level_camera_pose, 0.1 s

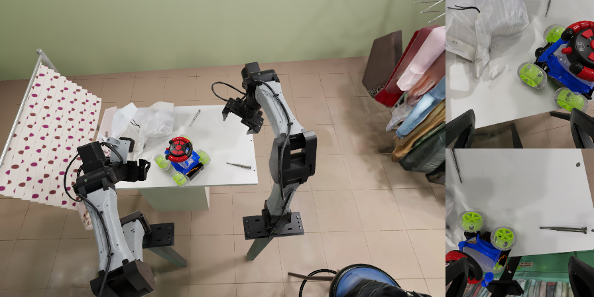R 44 756 524, -34 94 5, 86 34 -38, 94. L -300 769 376, 18 75 63, 98 -11 -15, 89. Camera 941, -1 87 49, 100 1 0
R511689381466594505586534462094 L425692344518575563598489485089

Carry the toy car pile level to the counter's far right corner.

R504695379460592494579531447088 L427696346525568569596491475089
